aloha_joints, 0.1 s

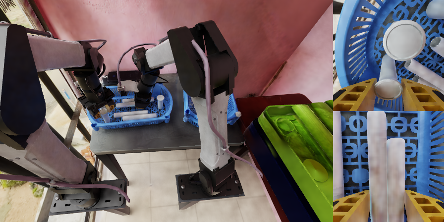R joints 26 119 80 -39 -17 -67, 359 52 -21, 5 37 -93, 99 8 8, 40. L joints -2 94 61 -58 1 -40, 272 173 24, -2 -1 -100, 62 -79 0, 29. Camera -88 -10 494, 60 -9 -80, -9 -99 5
[-0.037, 1.638, 1.064, -1.018, 0.021, -0.693, 0.31, 0.458, 2.078, 1.395, -0.674, -0.303, -1.171, 0.42]

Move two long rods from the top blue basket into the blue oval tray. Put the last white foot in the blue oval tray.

[-0.037, 1.638, 1.064, -1.018, 0.021, -0.693, 0.22, 0.458, 2.078, 1.395, -0.674, -0.304, -1.171, 0.34]
